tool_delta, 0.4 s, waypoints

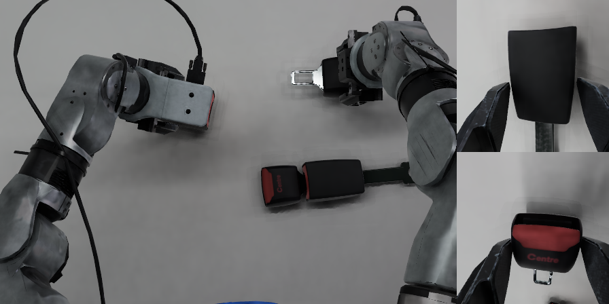R 152 926 292, -18 97 13, 2 13 -99, 52. L -69 929 257, 41 90 12, -20 22 -96, 51. Camera 964, 0 98 20, 100 0 0

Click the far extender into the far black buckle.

R501500497500500499482 L505494492502502501483
